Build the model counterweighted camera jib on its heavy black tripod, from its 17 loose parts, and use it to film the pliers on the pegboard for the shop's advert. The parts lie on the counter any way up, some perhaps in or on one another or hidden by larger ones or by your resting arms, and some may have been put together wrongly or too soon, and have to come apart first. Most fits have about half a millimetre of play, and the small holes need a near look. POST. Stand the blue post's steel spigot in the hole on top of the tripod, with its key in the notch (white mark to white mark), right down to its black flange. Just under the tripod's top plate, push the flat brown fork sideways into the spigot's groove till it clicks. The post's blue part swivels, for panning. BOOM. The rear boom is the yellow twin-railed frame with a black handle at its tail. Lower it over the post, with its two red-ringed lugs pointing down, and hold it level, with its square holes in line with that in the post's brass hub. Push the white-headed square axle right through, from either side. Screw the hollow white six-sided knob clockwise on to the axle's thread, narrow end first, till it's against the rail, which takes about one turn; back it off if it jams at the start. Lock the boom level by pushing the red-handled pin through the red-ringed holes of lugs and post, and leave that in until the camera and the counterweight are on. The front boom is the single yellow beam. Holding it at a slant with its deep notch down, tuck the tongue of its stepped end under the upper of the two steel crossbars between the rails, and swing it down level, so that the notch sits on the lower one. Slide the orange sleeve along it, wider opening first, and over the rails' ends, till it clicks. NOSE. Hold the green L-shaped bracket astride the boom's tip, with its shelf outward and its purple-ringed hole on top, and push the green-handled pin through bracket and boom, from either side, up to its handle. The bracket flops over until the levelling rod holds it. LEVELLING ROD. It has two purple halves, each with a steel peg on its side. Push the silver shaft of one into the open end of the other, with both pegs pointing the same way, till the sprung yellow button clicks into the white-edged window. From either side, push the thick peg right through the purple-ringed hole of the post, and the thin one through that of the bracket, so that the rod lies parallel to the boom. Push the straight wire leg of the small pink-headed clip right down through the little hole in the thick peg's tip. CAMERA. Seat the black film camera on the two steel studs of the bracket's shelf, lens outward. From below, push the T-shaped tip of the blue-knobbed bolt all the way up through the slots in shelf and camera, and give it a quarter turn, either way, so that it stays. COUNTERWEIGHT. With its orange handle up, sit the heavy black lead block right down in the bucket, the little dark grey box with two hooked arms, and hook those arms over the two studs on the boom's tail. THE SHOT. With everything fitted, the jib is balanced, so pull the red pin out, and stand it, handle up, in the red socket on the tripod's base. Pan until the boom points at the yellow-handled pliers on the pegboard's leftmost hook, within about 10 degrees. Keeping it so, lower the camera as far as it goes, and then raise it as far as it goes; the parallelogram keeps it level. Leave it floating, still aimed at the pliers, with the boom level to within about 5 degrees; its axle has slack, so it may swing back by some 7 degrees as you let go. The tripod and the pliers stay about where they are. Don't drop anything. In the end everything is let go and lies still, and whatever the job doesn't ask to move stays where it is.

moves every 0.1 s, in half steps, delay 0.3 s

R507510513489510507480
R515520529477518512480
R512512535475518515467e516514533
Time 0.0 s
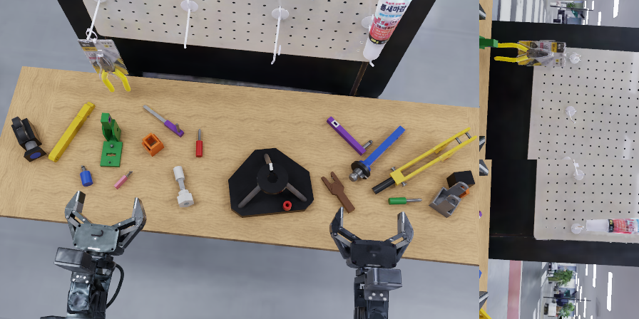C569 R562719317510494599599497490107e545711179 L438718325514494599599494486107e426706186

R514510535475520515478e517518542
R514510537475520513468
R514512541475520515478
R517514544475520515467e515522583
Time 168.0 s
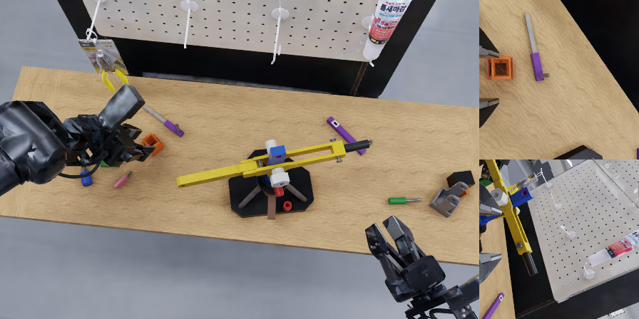C569 R560706302455502589580544540042e624654207 L447739354540585533563500423044e382657275

L494516503
L494514503498498502500
L494514501
L494514501498498500500e504514498
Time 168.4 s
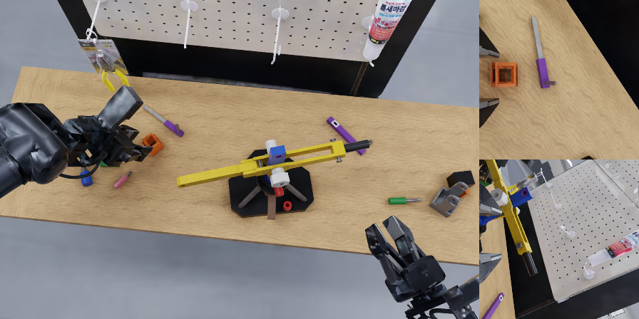C569 R560706302455502589580544540042e624654207 L445743355539586534565501424044e383658276

L498510500e502514498
L502506498
L502504498
hold
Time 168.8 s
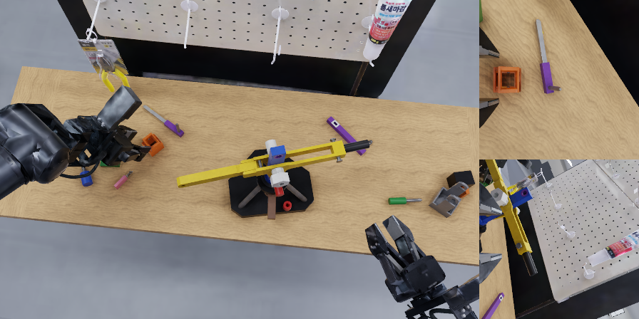C569 R560706302455502589580544540042e624654207 L443745356538586534566500425044e384660276

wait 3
L511520507500500504507
L520540516501500506507
L523542512498502502505
L515534508
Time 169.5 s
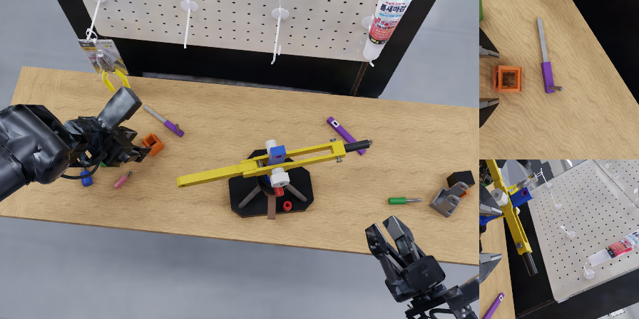C569 R560706302455502589580544540042e624654207 L444746356537587534566501425045e385661276

L509526507
L509522505
L504512502500500500460
L502506500500500500460
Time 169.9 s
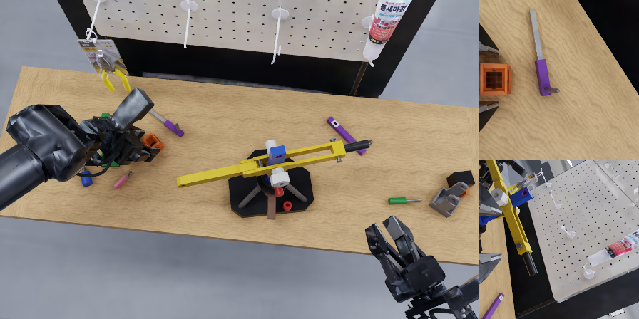C569 R560706302455502589580544540042e624654207 L447753359536587533566502425051e390664279

L500502500500500500461
L500502500500500502467
L500502498500500502467
L500502498500500500467
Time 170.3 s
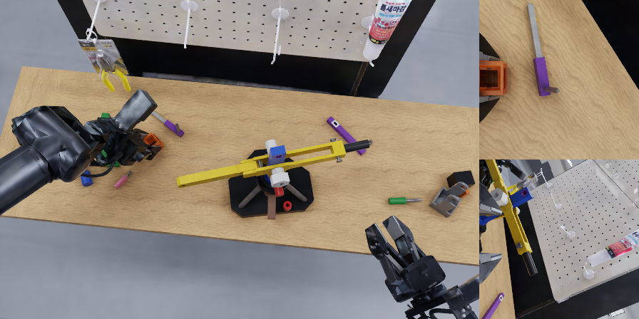C569 R560706302455502589580544540042e624654207 L448755360536587533566501425034e391666280

L498492498
L498482498
L498472500
L500464504
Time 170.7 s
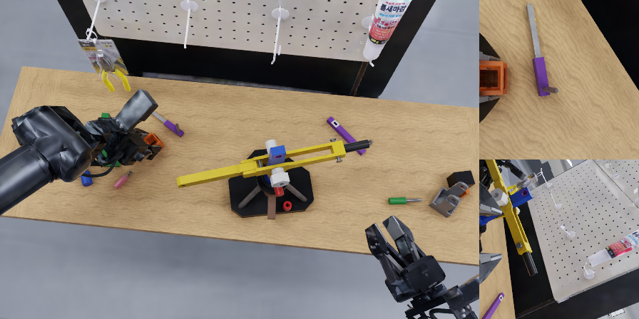C569 R560706302455502589580544540042e624654207 L448755360536587533566502425034e391665280

L498454504
L498444504
L499462506
L501484506
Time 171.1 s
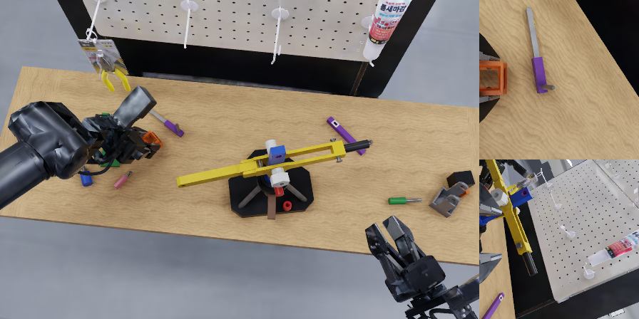C569 R560706302455502589580544540042e624654207 L448750359536587533566501425034e390663280

hold
hold
L503490488495494487490
L505480475491486473490
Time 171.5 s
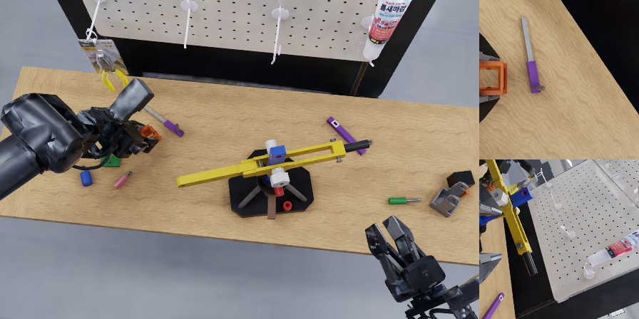C569 R560706302455502589580544540042e624654207 L448745360536587533566501425034e388661279

L499480472491482469490
L499482470489482469490
L499484470489484469490
L499482470491484469490
L501484468489482469490
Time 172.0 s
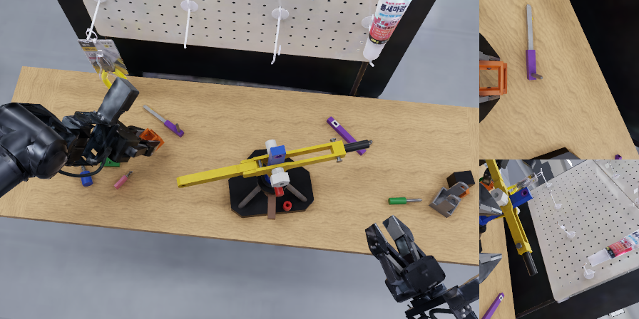C569 R560706302455502589580544540042e624654207 L450741355549581532571483432034e383661274

L501484468489484469490
L501484468491484469490
L501484468489482469490
L500486466489484469490
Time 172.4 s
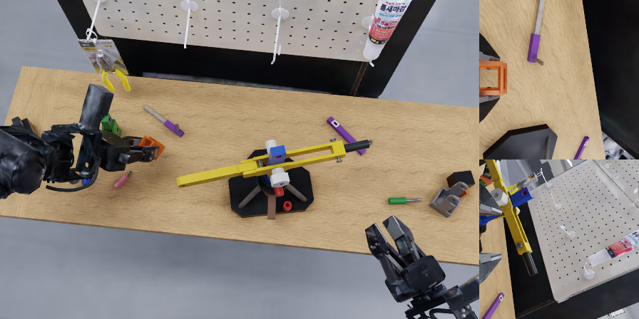C569 R560706302455502589580544540042e624654207 L452736349564570533572461443034e377661267

L501484468489484469490
L500486466489484469490
L501486468489484469490
L500488466489484469490
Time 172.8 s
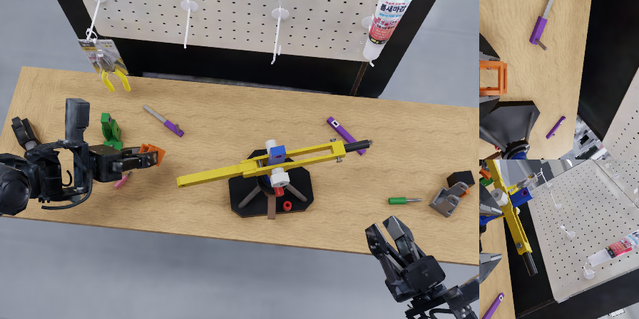C569 R560706302455502589580544540042e624654207 L453731343575555537566440455034e372661260

L502486466489484469490
L502488464487484469490
L502488464487484469490
L502488464489484469490
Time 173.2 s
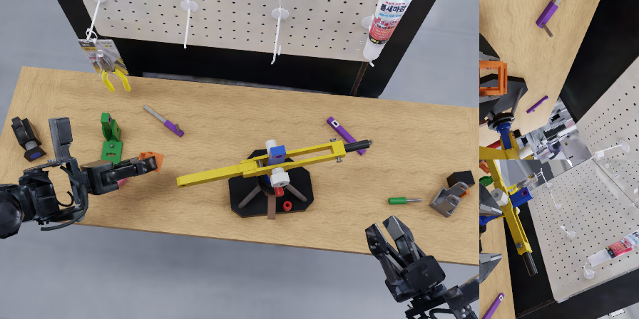C569 R560706302455502589580544540042e624654207 L454727337582539543554422468034e369660254

L504488463489484469490
L504488463487486469490
L506486465487486469490
L505486467489484469490e495508476
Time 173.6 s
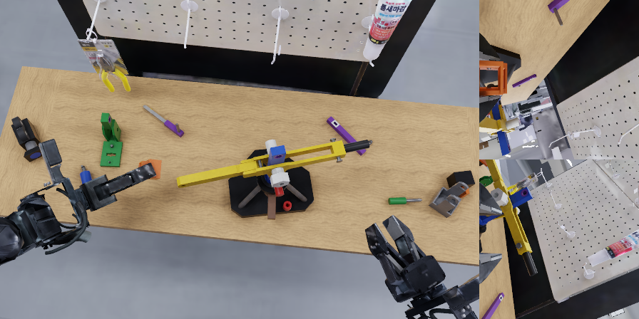C569 R560706302455502589580544540042e624654207 L455722331583522551536409480034e367659249

L506486463489484469490e495510476
L510492465487484469490
L519492470489488475490
L518492480494492483490
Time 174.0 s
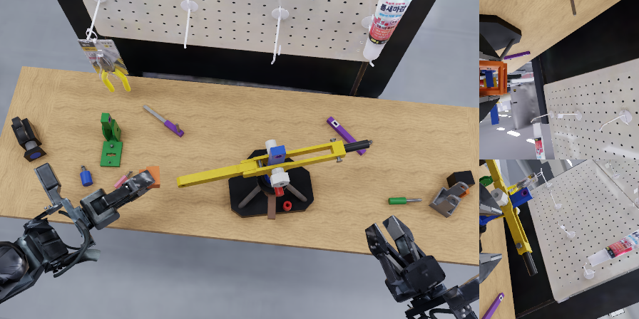C569 R560706302455502589580544540042e624654207 L456718326580506559515402490034e366660245

L519498490497498490490
L518502498
L516500502
L515498504
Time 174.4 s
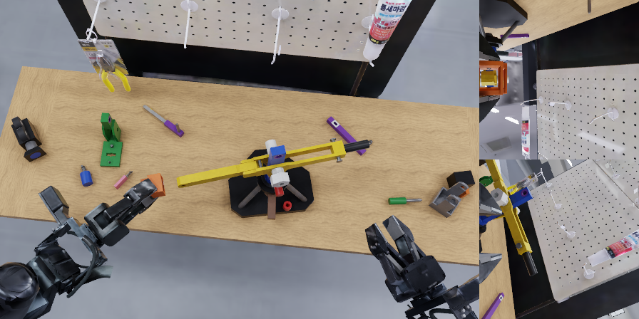C569 R560706302455502589580544540042e624654207 L459716321576498565500400497034e366662243

L517496504
L516496502
L514496502500498498490
L508496501
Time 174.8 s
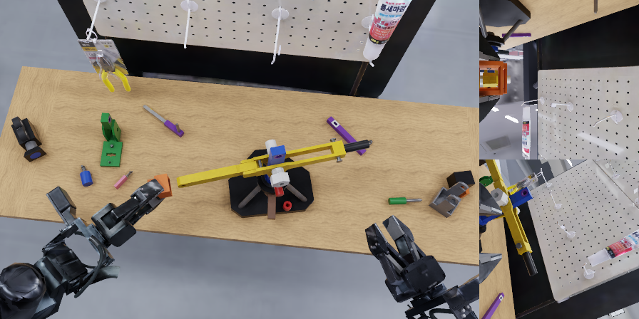C569 R560706302455502589580544540042e624654207 L462716321576498565499400498034e367664244

L504498500
hold
hold
L500500500500502500490
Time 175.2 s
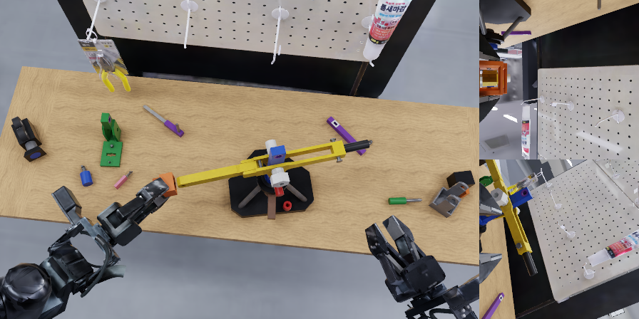C569 R560706302455502589580544540042e624654207 L464716322575497566498400497034e367666244

L502500500498504498490
L513498505
L521498508
L527496507
L525496507
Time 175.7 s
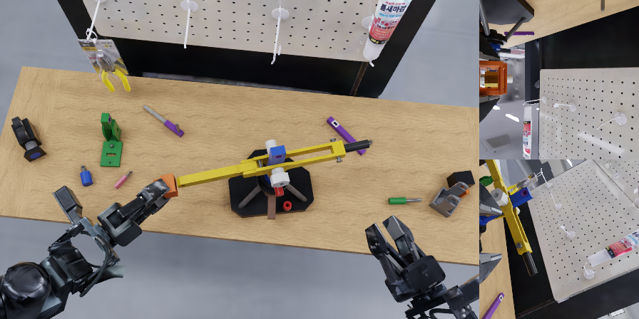C569 R560706302455502589580544540042e624654207 L465716321576497565498400499034e368666244

L523496504
L514496502
L512498503
L514498502
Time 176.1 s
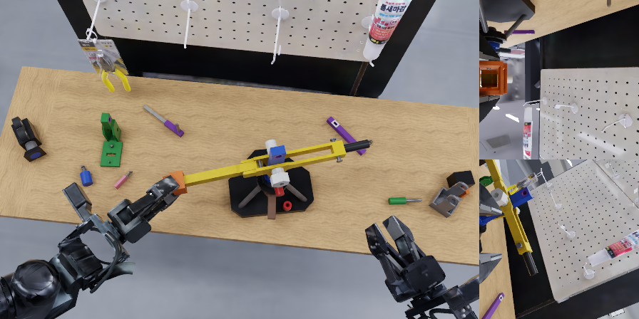C569 R560706302455502589580544540042e624654207 L469716323576497565498400499034e369669246

L514498502
L512498503
L512498503
L508498501
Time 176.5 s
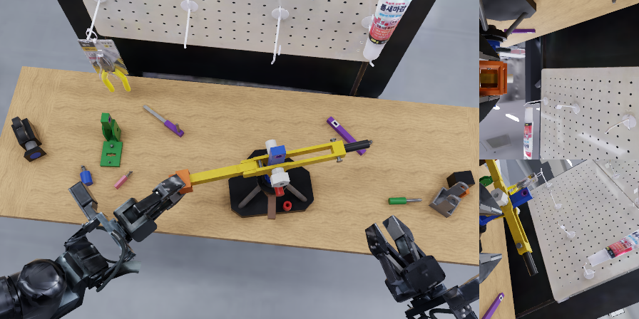C569 R560706302455502589580544540042e624654207 L472716323576497565498400499034e370671246

L504498500
hold
hold
hold
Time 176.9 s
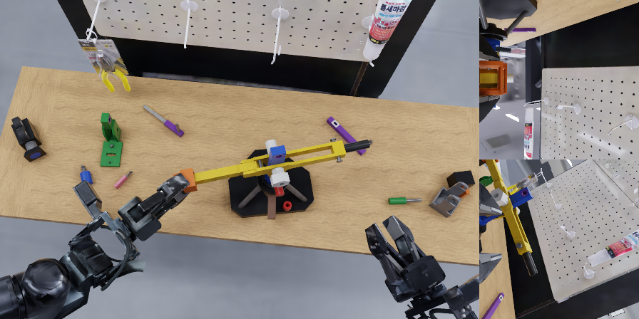C569 R560706302455502589580544540042e624654207 L473716324576497565497400499034e371672247

L502500502
L521498506
L539498508
L551496507
L551498509
L551498509
L549498509
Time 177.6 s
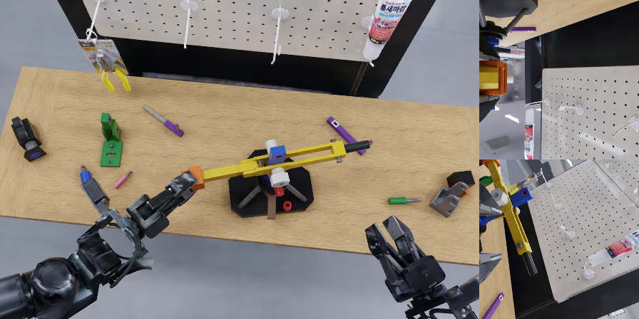C569 R560706302455502589580544540042e624654207 L478715325576497565498400498034e373676249

L531498505
L525498505
L527500505
L529498505
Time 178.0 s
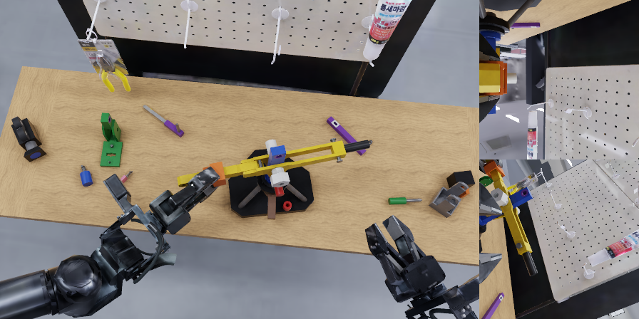C569 R560706302455502589580544540042e624654207 L488715327576497565498400499034e378682252

L521500504
L516500502e512516499
L516500502e512516497
L514500502
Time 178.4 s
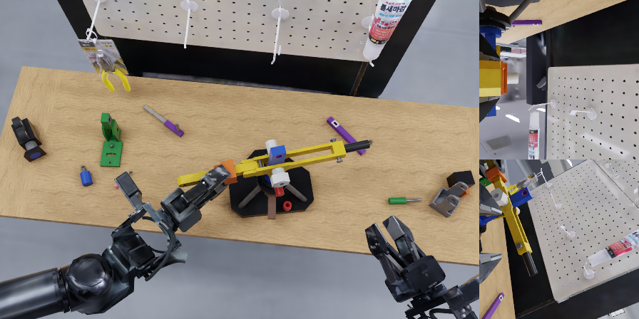C569 R560706302455502589580544540042e624654207 L492715328576497565498400499034e381684253

L514500501
L514500502
L514500502
L508500501
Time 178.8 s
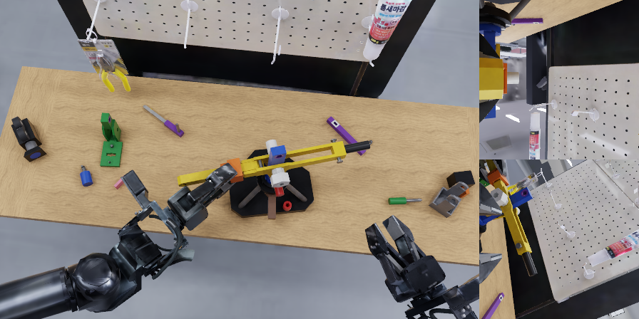C569 R560706302455502589580544540042e624654207 L496715328576497565497400498034e384687253

L504500500
hold
hold
hold
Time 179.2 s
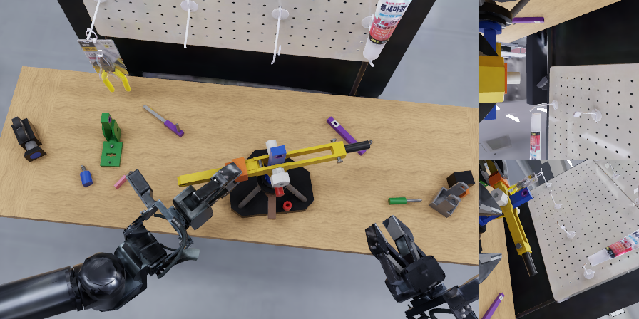C569 R560706302455502589580544540042e624654207 L498715329576497565497400498034e385688254

L502500500498500502490
L508500501
L512498503
L512500503
L513500505
L513500505
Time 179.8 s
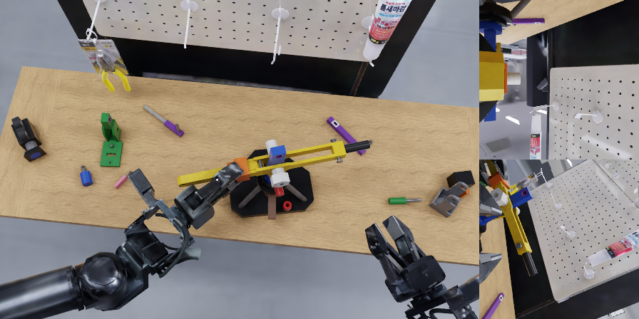C569 R560706302455502589580544540042e624654207 L498715329576498565498400499034e385689254

L512500503
L506500501
hold
hold
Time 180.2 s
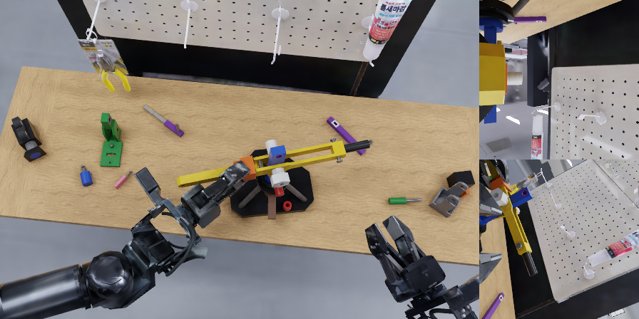C569 R560706302455502589580544540042e624654207 L502715330576498564498400499034e388690255

hold
R503504510488510503500 L502502500500500500514
R508510517477522507500 L502502500500500500512
R506504517475524507500 L500502500500500500510
R506504517475524507500
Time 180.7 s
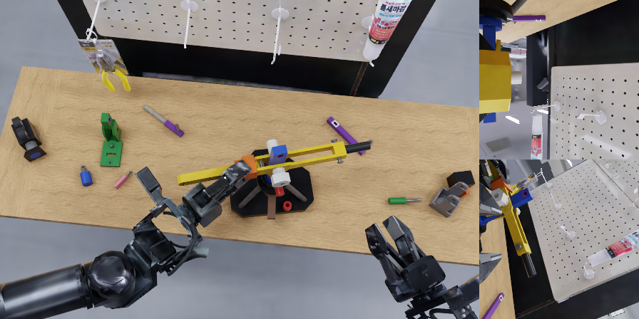C569 R561707302457503590581545537042e624654207 L502714330576498565498400499034e388691256

R506502519475524507500 L487500491
R504502520475526507500 L476500482
R504500520477526507500 L459504472
R502500518477524509500 L448506465498498504500
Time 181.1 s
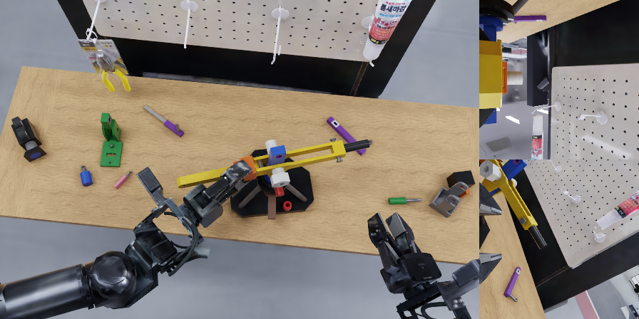C569 R563710306474521594583554511042e624652207 L502714329576498564498400499044e388690255

R504500518477522509495 L436512467498500518500
R504500520479522506495 L431514471497502530500
R502496516488514503500 L448508485499502524500
R502496516487516505500 L450508487499502524496
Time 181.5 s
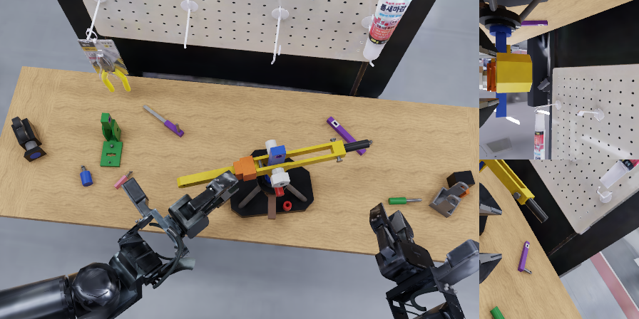C569 R566713309492539592580557483041e624654209 L495715323576500564501400499044e381686251

R508506517477524507500 L440512484498504534500
R504498522477524507500 L430510487498504538494
R507498523477524507500 L430508489500504538500
R509500525479526506500 L433508493500504538495
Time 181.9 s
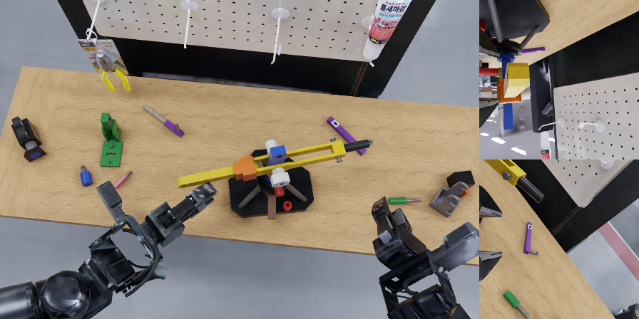C569 R567715312504553585574556462038e623659212 L483718319576518563522402501043e373675248

R509502525479526506500 L433508497498504538500
R509504523477526507500 L433506511498504538495
R512504523477526507500 L434506521500504538500
R513506525477526507494 L435504533500502538500
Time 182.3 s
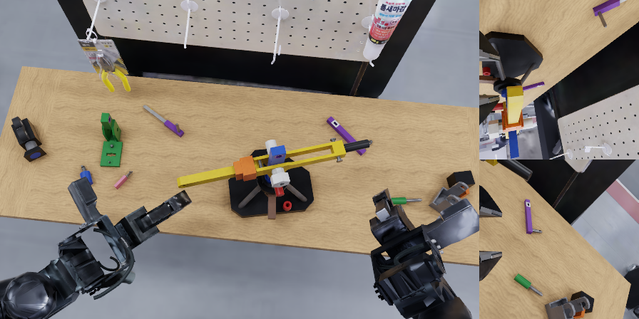C569 R569717315516569570561549438038e620668218 L470721316570540559548413502037e366661245

R513506525477526507494 L436506541500502540500
R512508523477526507495 L439502551502504536500
R514510523477526507500 L442502558502502534500
R510504517486516501500 L462498544502500522500
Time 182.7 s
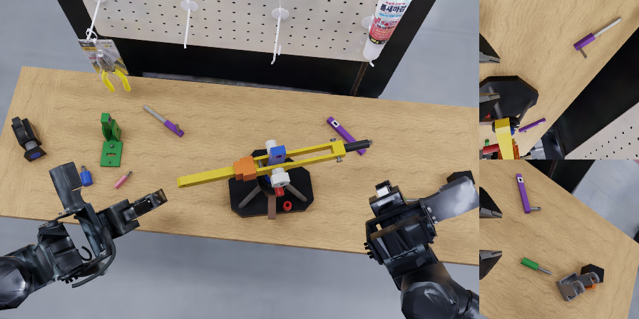C569 R571719318524581554547539421036e615676227 L459724319559558556569428502034e364653243

R512502517490514499500 L473496545502502518500
R509514511480518504500 L461504552499502526500
R512508515484516502500 L464496558501502524500
R514510517486516501500 L468496558500502522500
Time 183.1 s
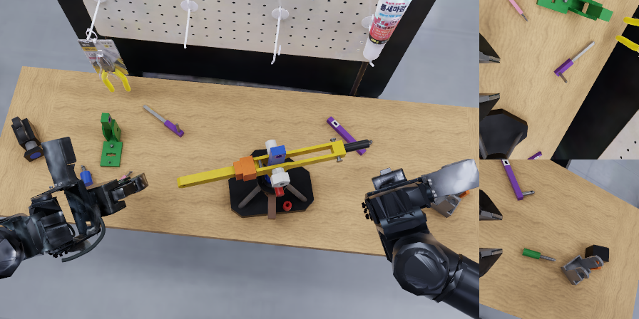C569 R573722321527590534530526408031e613670241 L447726328544572554585448501033e365653246

R513520513482518504500 L465500564501502524500e522536534
R516518514484518502500 L467500566502502522500e524536536
R518530514486516501500 L468504562500500522500
R519544512484516502500 L464506562499502524500
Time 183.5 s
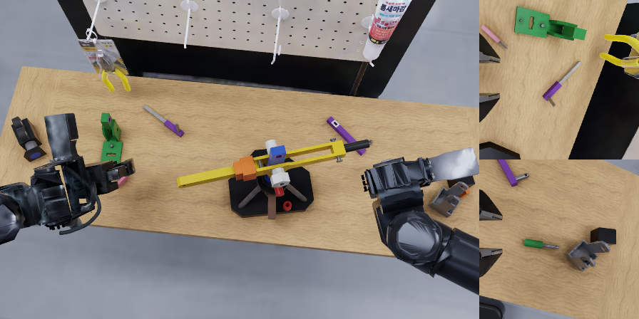C569 R574726323527595518518514402031e610664250 L439728338530580552594465499033e367656252

R521550508484516504500e481496528 L469498564500502522500
R513528507492510503500e490482521 L482496538499500512500
R517522506 L491496529501500508500
R512532503 L483502530499500512500
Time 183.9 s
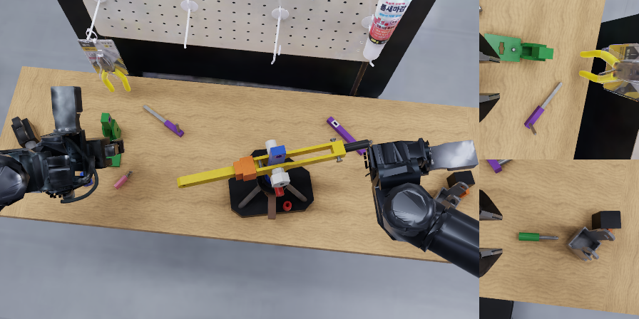C569 R577733325526597503506502400031e606664255 L432730350516585550599483498033e373662260

R512538497 L485502530499502510500
R508530497e497496506 L489498525501502508500
R506524497e497492506 L488498519501500506500
R508514501 L492500515499500506500
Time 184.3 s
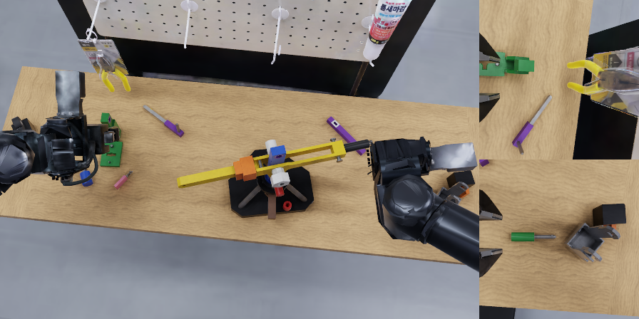C569 R580739327526597501503501400031e605663258 L428730357508586550600492497033e377664265

R506514499 L491500513
R504516500 L493500513500500504500
R504518498 L491500511501500506500
R506516497 L493500511
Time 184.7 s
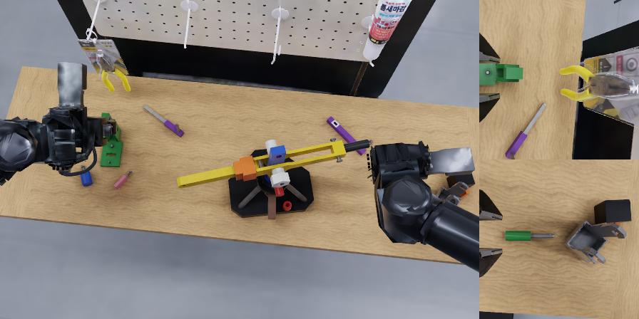C569 R581743327526597501503501400031e605663258 L426730360504587549600497496033e379664268

R504512498 L495500509
R502506500 L496500504
hold
hold
